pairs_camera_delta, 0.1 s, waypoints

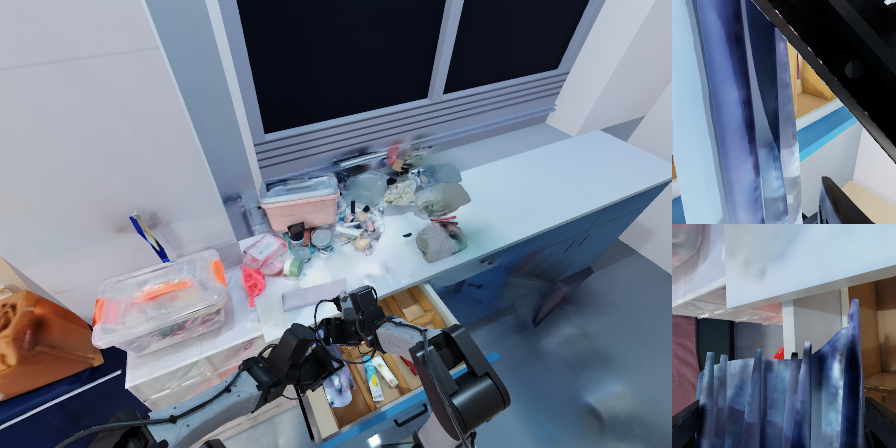R -32 310 844, -74 34 59, 68 29 68, 75. L -3 362 763, 66 30 69, 64 -71 -31, 35. Camera 886, -2 -70 -71

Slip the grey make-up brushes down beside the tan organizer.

R: position x=+0 y=-1 z=+0 rotation rx=+0.2 ry=+0.1 rz=+0.0 grip=-13 | L: position x=+0 y=+5 z=+4 rotation rx=-0.4 ry=-0.7 rz=+0.3 grip=-22
